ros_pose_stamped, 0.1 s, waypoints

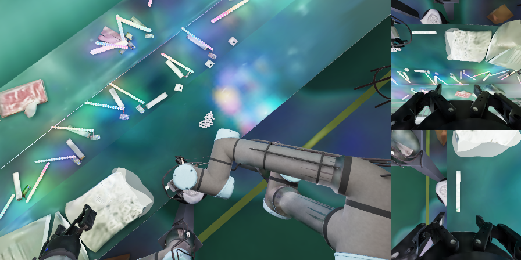R 255 33 126, -1 -3 -100, 100 2 -1, 88. L 377 365 436, 49 1 -87, 1 100 1, 88. Camera 295 -32 1059, 9 -7 -99, -63 -77 0
right_pose: {position: {x: 0.2550, y: 0.0331, z: 0.1259}, orientation: {x: 0.700, y: 0.714, z: -0.012, w: 0.007}}
right_gripper: {position: 0.0876}
left_pose: {position: {x: 0.3769, y: 0.3650, z: 0.4357}, orientation: {x: 0.008, y: 0.968, z: 0.005, w: 0.251}}
left_gripper: {position: 0.0876}

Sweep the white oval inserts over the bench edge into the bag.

finished: true
